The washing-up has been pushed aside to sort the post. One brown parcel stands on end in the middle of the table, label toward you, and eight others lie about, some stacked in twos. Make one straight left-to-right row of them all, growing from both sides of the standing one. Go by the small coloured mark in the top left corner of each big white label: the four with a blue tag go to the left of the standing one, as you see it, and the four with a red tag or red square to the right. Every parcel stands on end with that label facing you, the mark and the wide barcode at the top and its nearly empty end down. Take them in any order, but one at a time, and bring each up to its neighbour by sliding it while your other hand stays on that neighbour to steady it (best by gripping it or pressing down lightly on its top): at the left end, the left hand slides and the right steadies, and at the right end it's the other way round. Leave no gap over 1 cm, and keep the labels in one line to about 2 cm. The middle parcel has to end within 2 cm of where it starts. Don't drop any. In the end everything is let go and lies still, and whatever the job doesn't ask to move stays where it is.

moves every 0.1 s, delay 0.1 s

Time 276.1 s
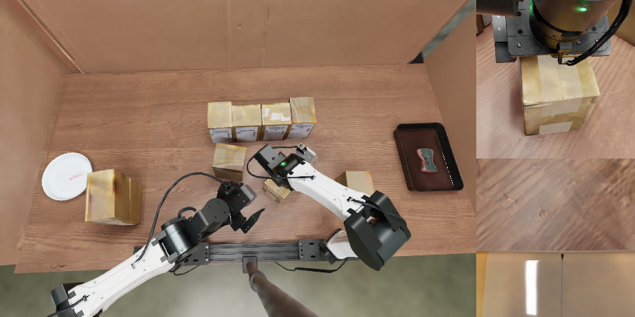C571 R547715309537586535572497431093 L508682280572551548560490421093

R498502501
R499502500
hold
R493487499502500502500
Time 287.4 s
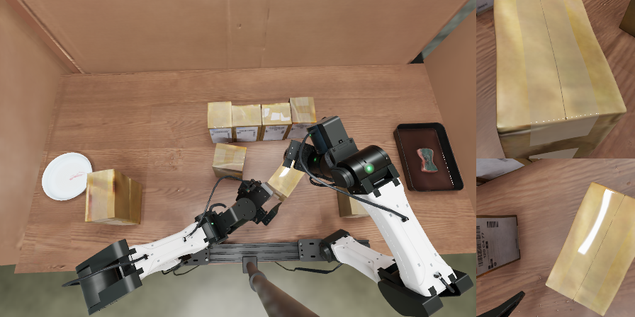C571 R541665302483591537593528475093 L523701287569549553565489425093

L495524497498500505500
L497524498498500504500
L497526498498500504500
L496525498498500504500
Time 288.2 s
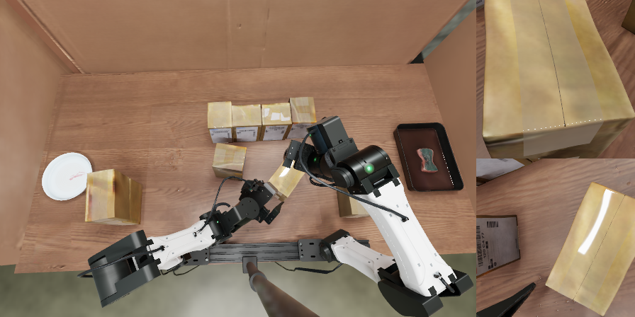C571 R541665302483591537593528475093 L526705288570548553565489425093

L496523499498500504500
L496521501498499504500
L497521502498500505500
L497520503498500505500
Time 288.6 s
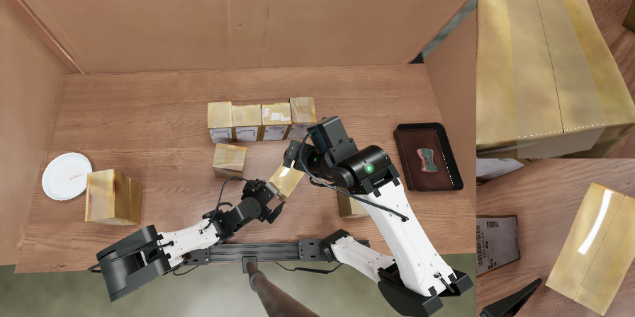C571 R541665302483591537593528475093 L527707288570548553565489425093

L500516503498500503500
L503512502
L505510502
L508507503
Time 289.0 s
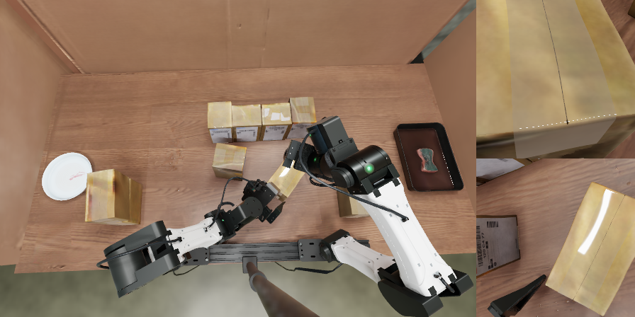C571 R541665302483591537593528475093 L528710289569550552565489425093

L509505504
L508506504500500500500
L508506504
L505508502
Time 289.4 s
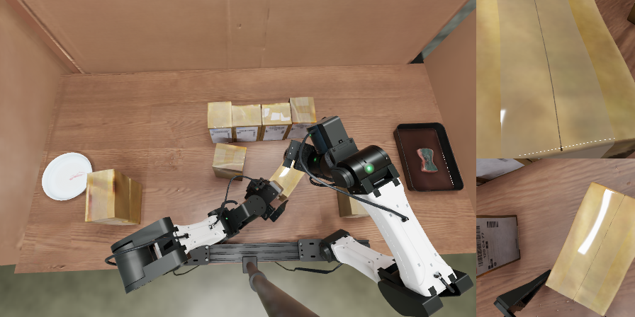C571 R541665302483591537593528475093 L531710290569549553565489425093

L504508503
L504508505
L504510507
L502509505
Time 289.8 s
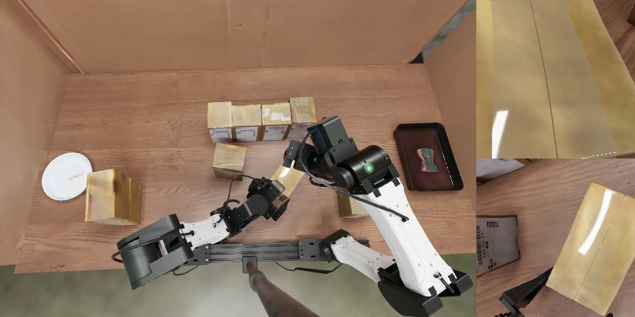C571 R541665302483591537593528475093 L533711291570549553565489425093

L501508503
L500506502
L500506502
L500506502
L500506502
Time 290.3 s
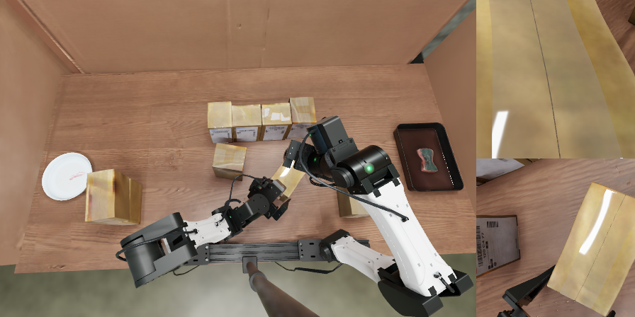C571 R541665302483591537593528475093 L533712291569549553565489425093

L500505502
L499503502
hold
hold
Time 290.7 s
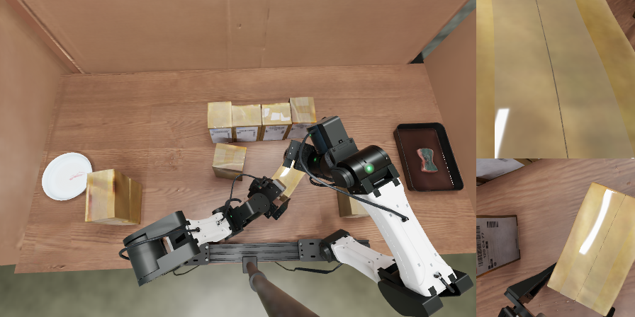C571 R541665302483591537593528475093 L533713292569550553565490425093

hold
hold
L504498505502494503500
L507497510503488505500
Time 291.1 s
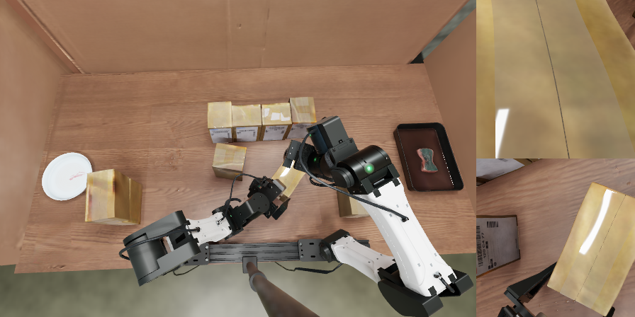C571 R541665302483591537593528475093 L533713292568551553565490425093

L508494515505482507500
L507493515506479507500
L507499519505483505500
L506504520504487502500
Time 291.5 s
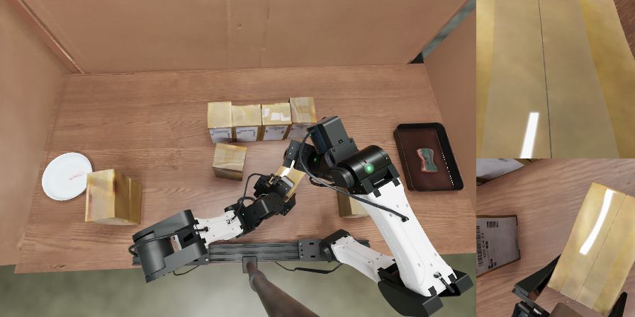C571 R541665302483591537593528475093 L538711297556553564575499434093

L502507514502492501500
L499505506501495500500
L498500503501496499500
L498498503501496499500
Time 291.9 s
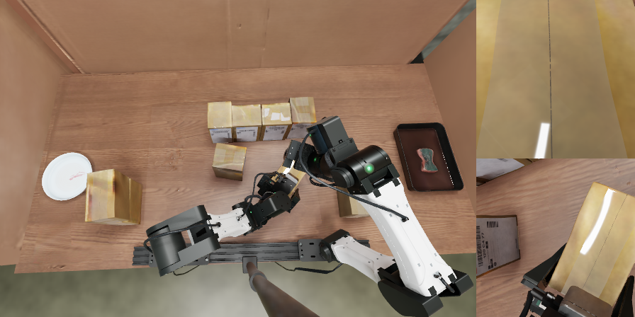C571 R541665302483591537593528475093 L540713299554552566577501436093

L497499503500496500500
L497499502500496500474
L497500502500496500474
L497501501500497500486
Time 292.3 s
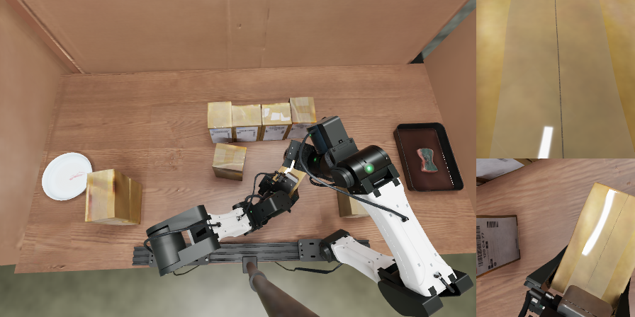C571 R541665302483591537593528475093 L539713300553552567578501438082

L498501500500498500487
L499501500500499500487
L500501499500500500487
L499494498
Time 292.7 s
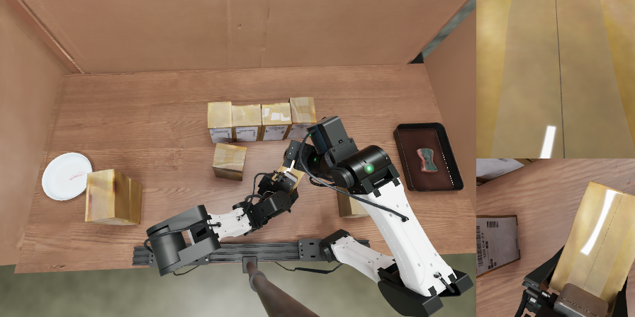C571 R541665302483591537593528475093 L539713300552552568580501439082

L498486497
L498480497
L499474498
L502476500502500497490
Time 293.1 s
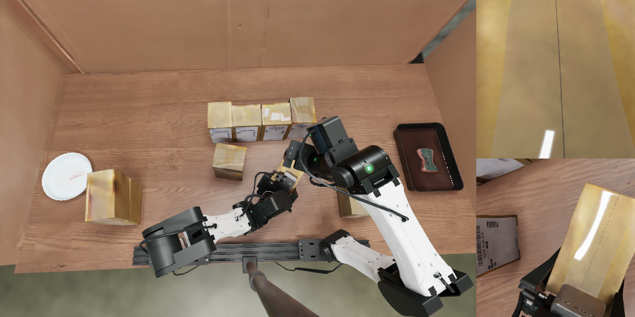C571 R541665302483591537593528475093 L537712300549555568580503440082

L504478501502501496490
L505480501502501496490
L505480500502501495490
L506479501503501494490
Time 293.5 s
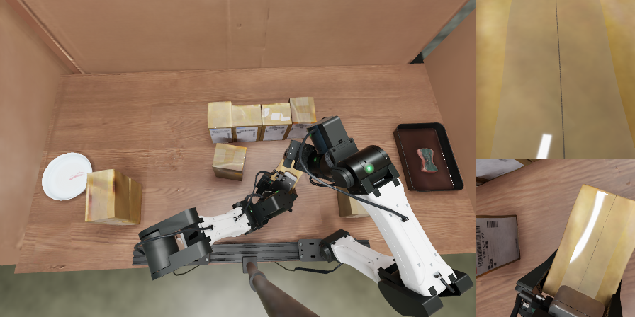C571 R541665302483591537593528475093 L537712300548556567580504440082

L506480501503501494490
L505484500502501496490
L504491500
L502496499
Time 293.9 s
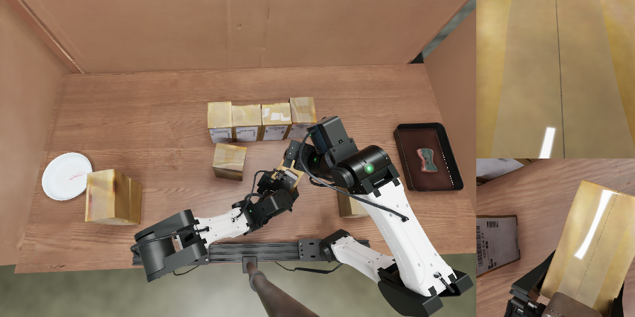C571 R541665302483591537593528475093 L538707300551552569580501440082

hold
hold
L500501498
hold
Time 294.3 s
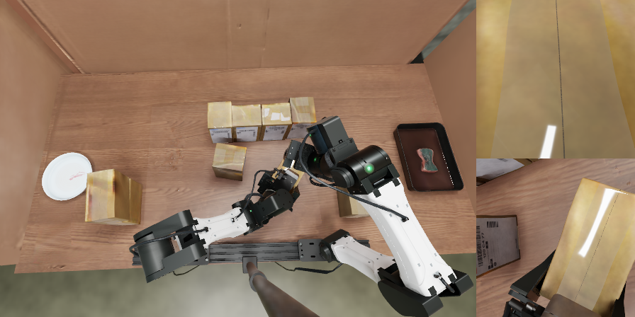C571 R541665302483591537593528475093 L538706300551552569580501440082

hold
hold
hold
R490501510501495500460
R480502520501491500460
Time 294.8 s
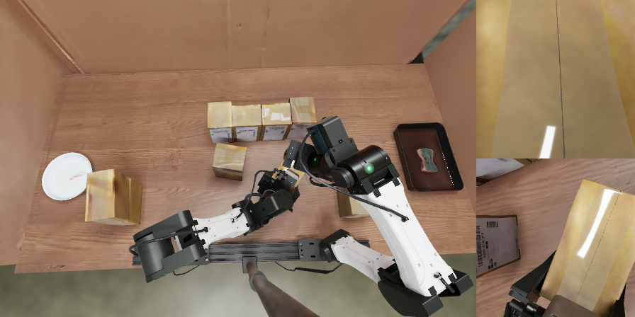C571 R541665302483591537593527475073 L538706300551552568580501440082

R472502527502486499460 L496487498500500497490
R468501526503483499460 L492474496500500494490
R466499525504481500460 L486464494499500490490
R464498524504480500477 L481466492498500489490
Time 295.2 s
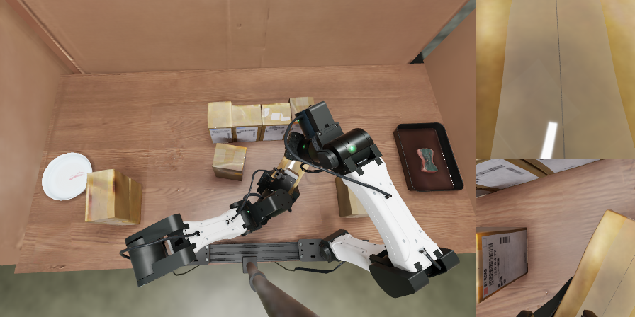C571 R534666313481591537596526485004 L537697299554548569580497439082

R463500524504479500500 L475476490496500490490
R462501523504479500500 L472483489495500491490
R462503522504479500500 L470486490494500490490
R461503522504479500500 L469486492494499488490
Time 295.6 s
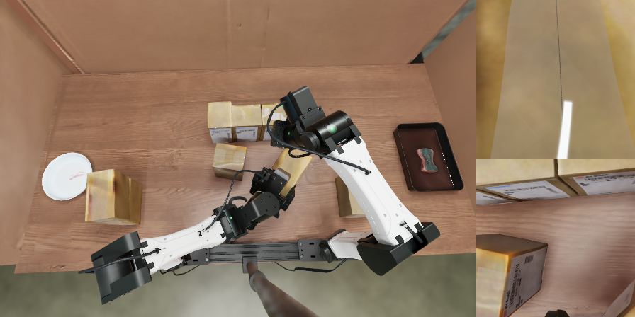C571 R525667323476590537597525502000 L530684295561540568577486438082

R461504522504480500500 L468488491494499488490
R461505522504480500500 L467490490493499488490
R461505522504480501500 L466493490493498488490
R460505522504479501500 L467494490492498487490
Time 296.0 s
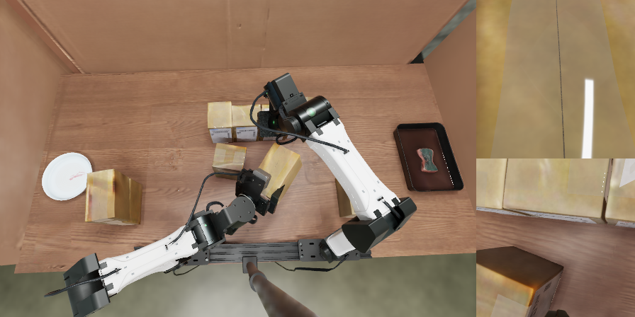C571 R515670332472589536596523518000 L519674291566531568575473440082

R460504521505479502500 L467496491491497487490
R459503521505478502500 L467497491490497487490
R459503520506478503500 L466498494488495488490
R458504520506477503500 L466498496487493489490
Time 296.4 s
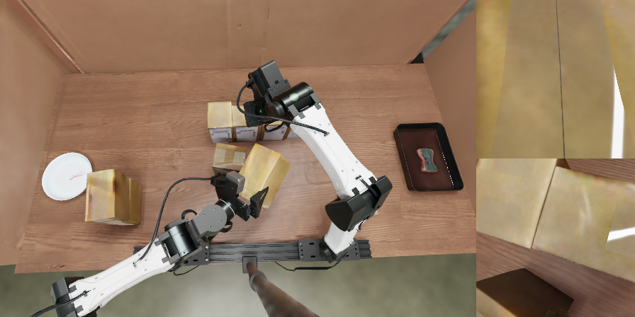C571 R506671342465587535591522535000 L506667288568525569572458444082

R459507518506477503500 L467497500485490491490
R459510517507477503500 L468490503484488491490
R464515511505481502500 L468479507484485491490
R467517506504484502500 L468476509484483492490
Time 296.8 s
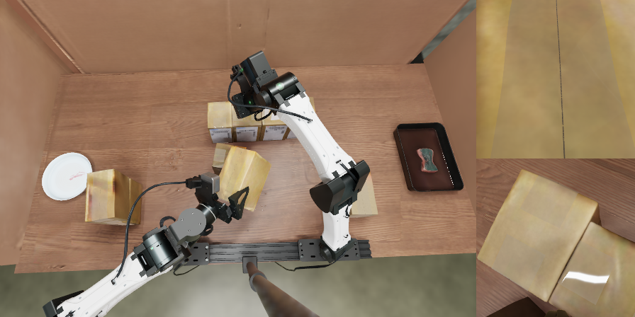C571 R497674351458584534583520552000 L493665287560533573576447462082

R475512500502488502500 L469479512483481494490
R482505496501491502500 L472484513484481495490
R486500495501493502500 L484492512488486496490
R487498496501495503500 L487497513488487498490
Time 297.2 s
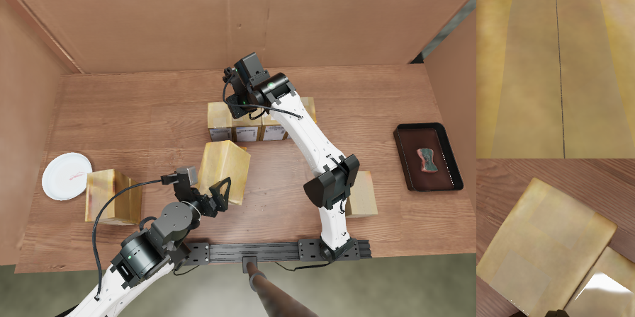C571 R494678352457584533580519557000 L483658289547542578579441484082

R487499495501495503500 L487499513487488500490
R488500495500495502500 L487498514488487500490
R490502494499496501500 L493498511492491498490
R493502496 L494500510492492498490
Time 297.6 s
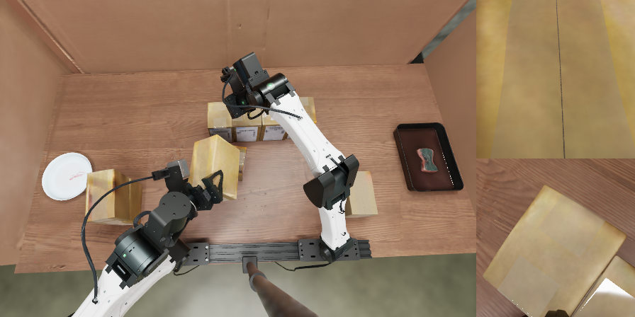C571 R491677352454583532578520560000 L478657291538550578581441499082

R497503498 L493502510492492499490
L494503511492493500490
L494503511492493500490
L494503511492493500490
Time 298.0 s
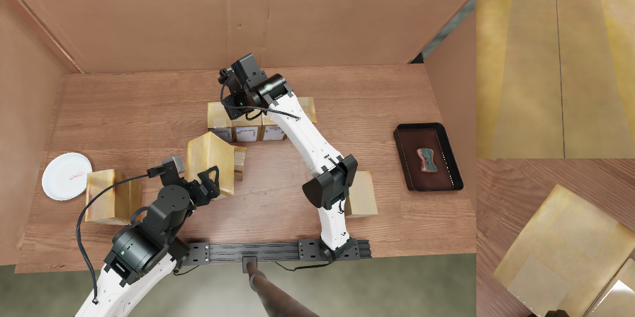C571 R490677351453583531577521560000 L475657293532555577581442508082

L495503511493493500490
L497503510494495499490
L498503508495496499490
L500503506496497499490
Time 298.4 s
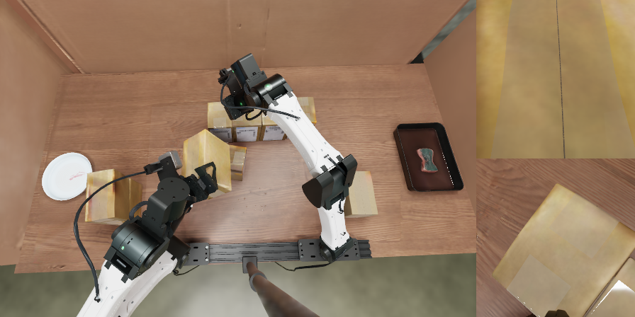C571 R490677351453583531577521560000 L474657295528558576580442514082

L501503505497498499490
L501504505497498499490
L501504505497498500490
L501503505
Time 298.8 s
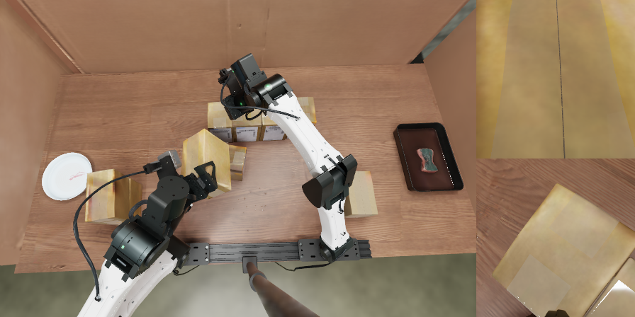C571 R490677351453583531577521560000 L474657295528559575580442516082

L500502503
hold
hold
hold
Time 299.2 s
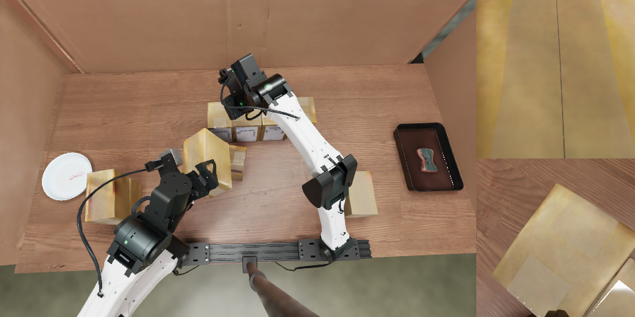C571 R490677351453583531577521560000 L474658296527561575580442518082

hold
L491501507495494500490
L483503514489489500490
L479507521485485500490
L480510524483485498490
L480513524483486496490
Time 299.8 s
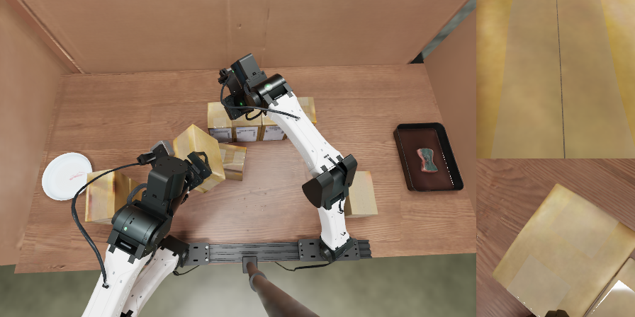C571 R490677351453583531577521560000 L466659302514572568576448539082

L479513525484486494490
L479515524484487493490
L480514525485487491490
L480516525485487490490
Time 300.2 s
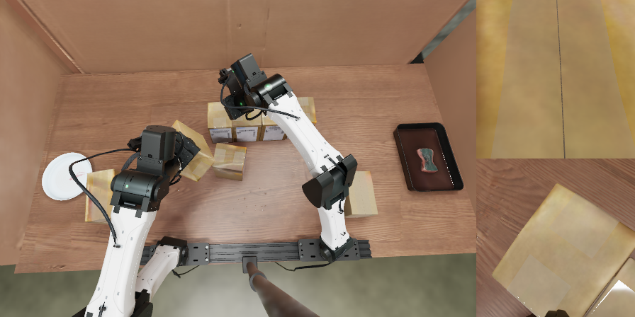C571 R490677351453583531577521560000 L457664312506584554564455563082

L481518525485488489490
L481519526485488487490
L482519526486488486490
L484519527486488484490
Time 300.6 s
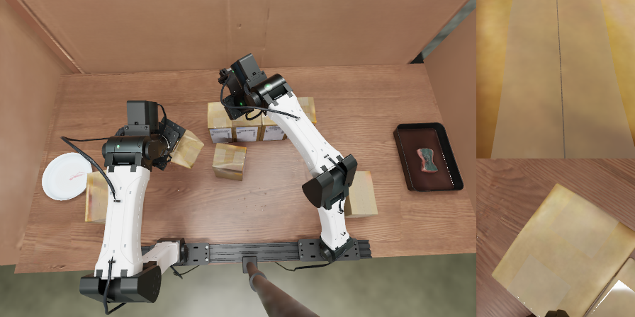C571 R490677351453583531577521560000 L448670321507591540547462579082

L485519527486488483490
L488519528487489482490
L491520529487489482490
L497521529486489481490
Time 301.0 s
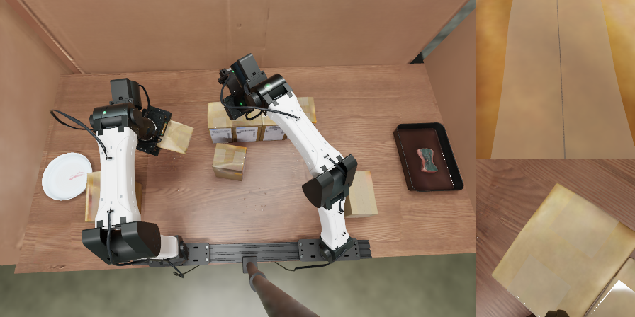C571 R490677351453583531577521560000 L441676331517595527529469591082

L500522530486489481490
L504524530486488480490
L507526530485488480490
L513528528485488481490
